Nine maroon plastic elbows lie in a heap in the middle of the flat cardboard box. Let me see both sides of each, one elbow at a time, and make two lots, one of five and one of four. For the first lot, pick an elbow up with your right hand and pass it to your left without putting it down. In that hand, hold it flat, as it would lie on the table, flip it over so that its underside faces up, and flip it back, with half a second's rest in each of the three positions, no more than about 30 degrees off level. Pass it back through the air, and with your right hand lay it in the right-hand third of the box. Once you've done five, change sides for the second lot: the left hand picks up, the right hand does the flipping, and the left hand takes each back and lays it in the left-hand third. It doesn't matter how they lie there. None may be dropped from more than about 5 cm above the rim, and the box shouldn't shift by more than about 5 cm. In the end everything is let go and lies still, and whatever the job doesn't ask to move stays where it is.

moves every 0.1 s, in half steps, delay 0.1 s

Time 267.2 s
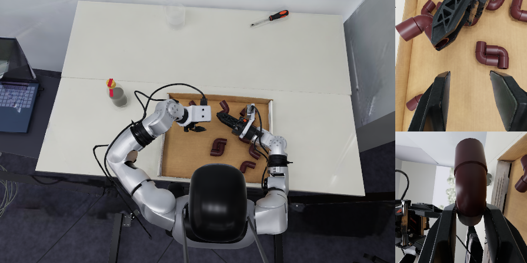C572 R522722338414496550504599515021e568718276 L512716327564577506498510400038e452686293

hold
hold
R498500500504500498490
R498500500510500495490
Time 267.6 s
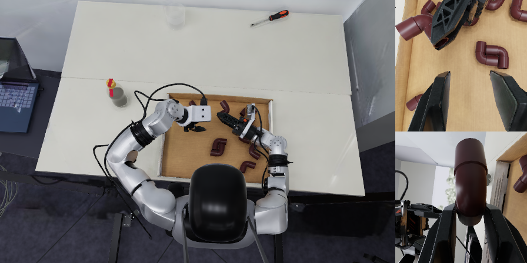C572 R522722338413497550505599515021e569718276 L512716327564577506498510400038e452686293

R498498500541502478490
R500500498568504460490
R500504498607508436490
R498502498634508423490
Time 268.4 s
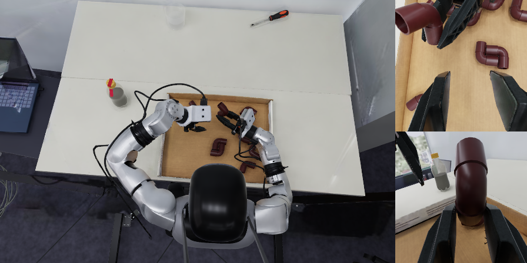C572 R523721340415494552552503586021e571720271 L512716327564577506498510400038e452686293

R491504486675504397490
R489506481663502404490
R491512480632500419490
R495516484607500432490
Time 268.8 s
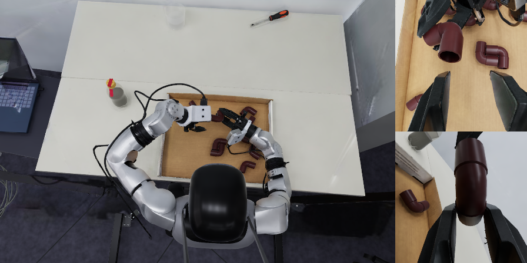C572 R522720340414494550525408531021e570718275 L512716327564577506498510400038e452686293

R500510492566500459490
R502502498539502478490
R500500498516500491490
R502498500506500498490
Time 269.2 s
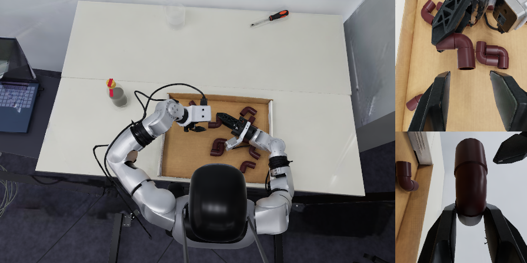C572 R521722338412496547501400493021e572717275 L512716327564577506498510400038e452686293

hold
hold
hold
L504504502
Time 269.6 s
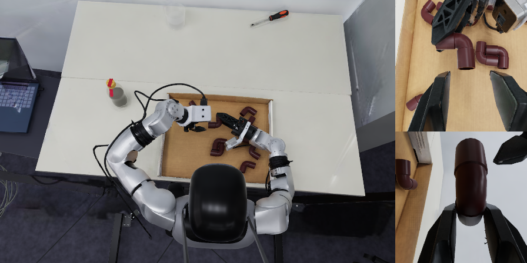C572 R521722338412496547500400491021e572717275 L512716327564577506498510400038e452686293

L506510502500498500500
L512518505
L516526507502496502500
L522532507
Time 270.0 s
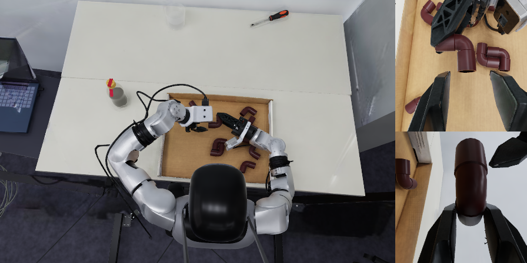C572 R522722338412496547500400491021e572717275 L513718328564576507499510400038e453687294

L520534509
L520530507
L514526507
L508516504502498502472
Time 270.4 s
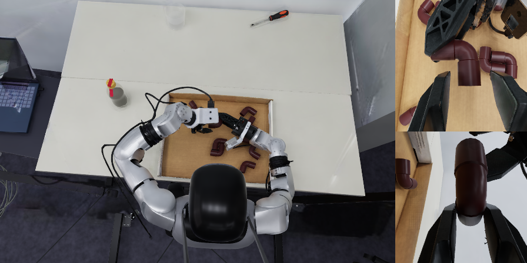C572 R522722338412496547500400491021e572717275 L517723329564577507500510400038e456690296

L504508502502498502472
L500504500502498500484
L500504500500500500489
R502500498500502500518 L500502500500500500489
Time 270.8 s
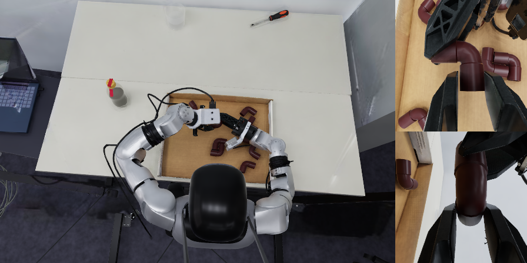C572 R522722338412496547500400492021e572717275 L518724329563577509501511401022e456691296

R502500498500502500518 L500502500500500500489
R525500489502502500513 L476514507496490504490
R549502483502504498500 L453524514492480508490
R571500480502508496500 L411546531485464517490
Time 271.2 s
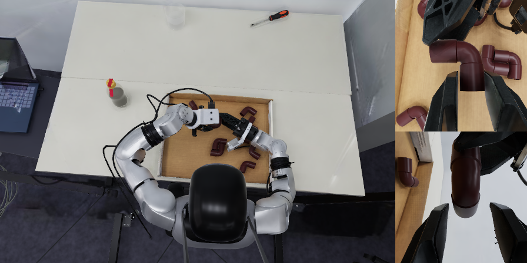C572 R525722337413497549499400491037e574717274 L516726330562578509503509400022e456691295

R573494482502512496500 L384564540481452523490
R566492495504514496500 L374580542477448525490
R556490505506516496500 L376586540479448525490
R547492512504518494500 L415574528487464517490
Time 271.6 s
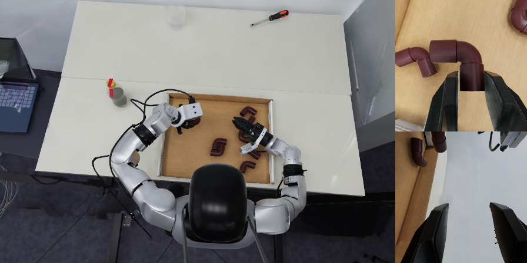C572 R537723335416499554495401491037e580715268 L498737336548587515529500404022e452692293

R547496512504518494500 L449560517493480510490
R537496510502514494500 L480540509498494504490
R530498508502512496500 L490530507
R518498505500508498500 L496516502502500502515
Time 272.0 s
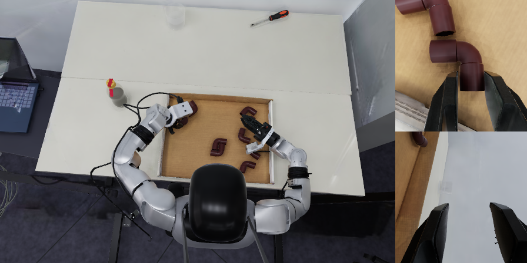C572 R544722337421500562491401489037e582714266 L489748339540590516541498409022e453695292

R510500503 L498510500500500502515
R506500502 L498506498498500502511
R506502502
R506502500
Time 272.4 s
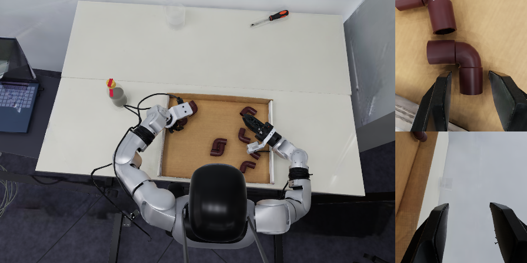C572 R544721337422500563491401489037e582714266 L489749339540590516541498409035e453696292

R504502500
hold
hold
hold
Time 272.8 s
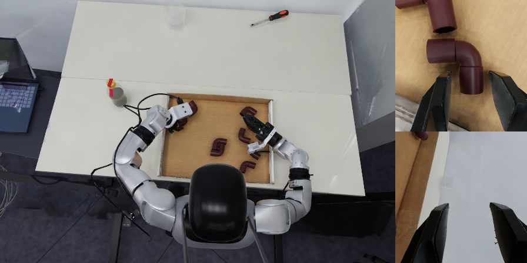C572 R545722337423501563490401490037e582714265 L489749339540590516541498409035e453696292

L496488500
L492478496
L510460467502510492500
L531450436503522486500
L571450394505540476470
